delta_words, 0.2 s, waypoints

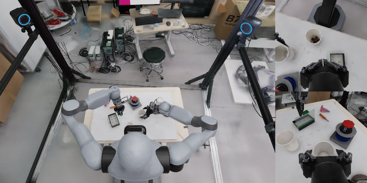R 33 1378 637, -61 76 21, 33 0 94, 89. L -147 1335 592, 11 96 -24, -92 1 -39, 4. Camera 1459, 0 84 54, 100 0 0

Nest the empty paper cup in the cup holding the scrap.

R left 1 up 1 tipaway 0 open 1 L left 8 down 10 near 7 cw 2 tipleft 1 close 1
